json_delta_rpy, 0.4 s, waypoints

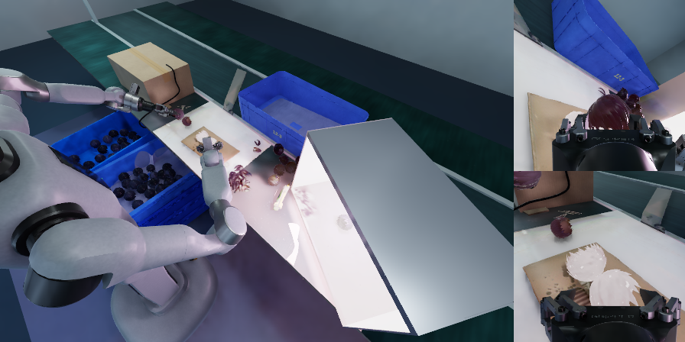R 577 200 43, 50 71 -50, 82 -57 0, 91. L 535 354 181, 60 -72 -34, -26 -58 77, 54. Camera 139 -503 872, 45 37 -81, 65 -76 1

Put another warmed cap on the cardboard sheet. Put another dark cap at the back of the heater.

{"right": {"position": {"x": -37.7, "y": -97.0, "z": 108.8}, "rotation": {"roll": 4.2, "pitch": -3.2, "yaw": 1.9}}, "left": {"position": {"x": 19.7, "y": -147.2, "z": -14.0}, "rotation": {"roll": -9.4, "pitch": 4.6, "yaw": -13.8}, "grip": 0.13}}
